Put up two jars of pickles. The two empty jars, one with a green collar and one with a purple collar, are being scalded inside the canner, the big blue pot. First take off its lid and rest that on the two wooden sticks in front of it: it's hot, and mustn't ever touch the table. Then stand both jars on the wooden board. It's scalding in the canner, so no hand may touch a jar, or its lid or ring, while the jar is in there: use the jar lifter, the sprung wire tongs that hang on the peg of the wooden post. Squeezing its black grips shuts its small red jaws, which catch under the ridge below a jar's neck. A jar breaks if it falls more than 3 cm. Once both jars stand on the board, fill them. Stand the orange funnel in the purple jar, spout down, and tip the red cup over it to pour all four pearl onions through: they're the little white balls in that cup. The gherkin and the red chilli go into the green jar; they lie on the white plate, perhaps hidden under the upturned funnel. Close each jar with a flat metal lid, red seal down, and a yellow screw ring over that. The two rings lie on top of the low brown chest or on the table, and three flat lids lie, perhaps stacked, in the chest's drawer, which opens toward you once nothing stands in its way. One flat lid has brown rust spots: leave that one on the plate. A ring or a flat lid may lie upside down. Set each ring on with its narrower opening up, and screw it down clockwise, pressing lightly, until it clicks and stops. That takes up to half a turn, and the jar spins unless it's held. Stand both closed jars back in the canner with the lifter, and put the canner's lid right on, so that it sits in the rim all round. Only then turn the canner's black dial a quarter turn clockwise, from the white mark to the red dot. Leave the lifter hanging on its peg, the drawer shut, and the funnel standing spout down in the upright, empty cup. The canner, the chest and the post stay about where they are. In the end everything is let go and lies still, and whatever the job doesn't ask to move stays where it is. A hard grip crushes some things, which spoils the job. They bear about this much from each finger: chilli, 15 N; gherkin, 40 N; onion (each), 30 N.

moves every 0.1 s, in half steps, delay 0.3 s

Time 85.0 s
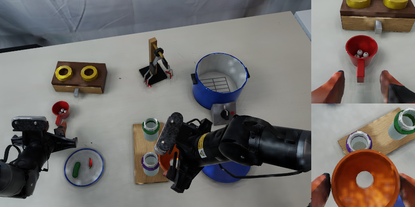C559 R508652302459589519544501590076 L424675337503553585600500497040

R509492488
R504492491
R501492496
R500494498
R500494500
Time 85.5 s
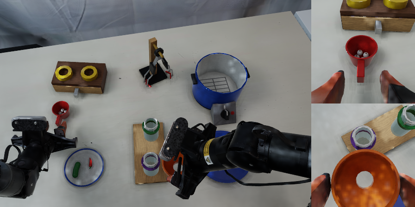C559 R510652299458589519543501590076 L424675337503553585600500497040

R500494500
R498494500
R498494500
R498496502
R498498502
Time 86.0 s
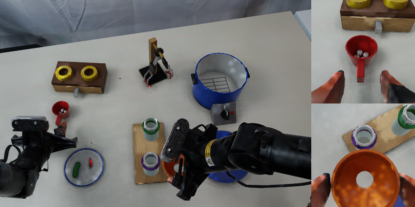C559 R510651299458589519543501590076 L424675337503553585600500497040

hold
hold
R473500512496500491490
R447504525490500479490
R429506533486500470490
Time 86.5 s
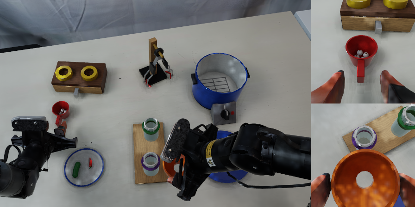C559 R510651299457588520543501590076 L424675337503553585600500497040

R434508530485500468490
R456510521488500473490
R468514515489500477490
R473516512490500479490
R475516511492500482490
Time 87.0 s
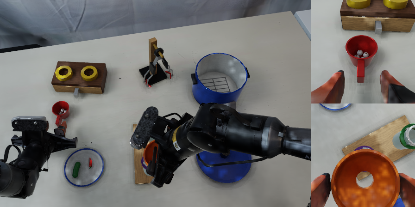C559 R498651304468594514542501591076 L424675337503553585600500497040

R484520507495500487490
R493524503496500491490
R498518500497500493490
R500512500
R500506500
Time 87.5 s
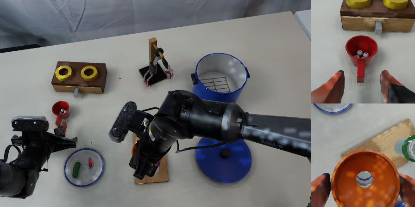C559 R492653307477597510542501591076 L424675337503553585600500497040

R500506500501500504490
R498506500504500511490
R500506500507500516490
R498502500508500518490
R498502498508500520490
